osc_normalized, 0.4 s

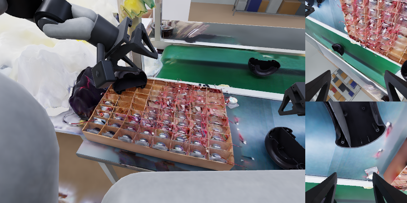R 329 -325 133, 23 3 -97, 3 100 4, 49. L 394 83 259, 18 -71 -68, 28 70 -65, 73. Base. Camera 62 60 459, 70 0 -72, -1 -100 -1

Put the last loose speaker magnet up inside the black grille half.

[0.504, 0.105, 0.026, 0.077, -0.204, -0.392, -0.12, 0.000, 0.000, 0.000, 0.000, 0.000, 0.000, -0.66, 0.000, 0.000, 0.000]
